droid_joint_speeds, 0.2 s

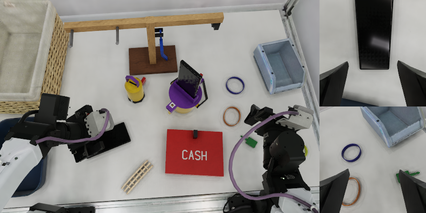R joints 0 48 2 31 17 14, 272 -348 103, 92 -32 -24, -36 -92 -15, 80. L joints -13 76 45 -41 24 55, 236 207 79, 16 -47 -87, -95 -32 -1, 80. Camera 68 -4 811, 33 -1 -94, -7 -100 -1

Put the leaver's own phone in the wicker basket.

[0.00, 0.00, 0.00, 0.00, 0.00, 0.00, 0.00, -0.03, 0.03, -0.03, 0.07, -0.01, -0.03, 0.00]
